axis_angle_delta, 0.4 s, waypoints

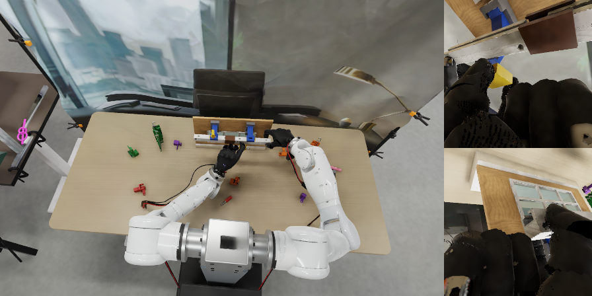R 531 -164 206, -5 70 -71, -100 -1 6, 18, tips -17 -136 202, -15 -159 195, -21 -125 110, -6 -125 109, 8 -117 98. L 481 -49 226, 70 -68 -21, 29 0 96, 24, tips -13 126 205, -3 158 197, -19 123 108, -9 124 93, 8 116 92. Camera -135 20 1262, 50 2 -86, 7 -100 2

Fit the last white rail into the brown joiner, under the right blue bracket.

right position: -0.1 0.3 0.0; rotation: 0.67 -0.04 0.74 0.6; gripper: 0.0; thumb: -0.1 -0.1 0.0; index: 0.0 0.0 0.0; little: 0.0 0.0 0.0
left position: 0.0 0.0 0.0; gripper: 0.0; thumb: 0.0 0.0 0.0; index: 0.0 0.0 0.0
